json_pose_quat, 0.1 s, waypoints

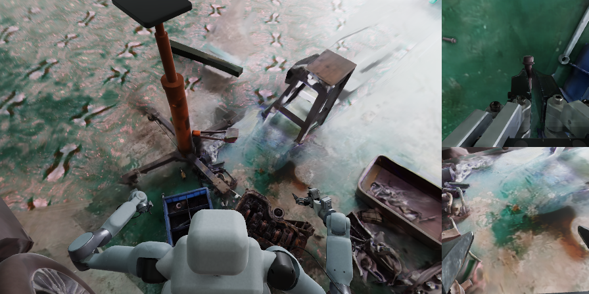R 428 -456 396, 76 29 -58, 38 -93 3, 101. L 362 464 136, 11 7 -99, 62 -79 1, 6. Camera -86 -3 1631, 54 1 -84, 3 -100 1
{"right": {"position": [0.428, -0.456, 0.396], "rotation": [0.074, -0.870, -0.178, -0.455], "gripper": 0.101}, "left": {"position": [0.362, 0.464, 0.136], "rotation": [0.016, -0.943, -0.326, -0.066], "gripper": 0.006}}

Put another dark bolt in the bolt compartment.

{"left": {"position": [0.393, 0.371, 0.159], "rotation": [-0.005, -0.966, -0.251, -0.063], "gripper": 0.000}}
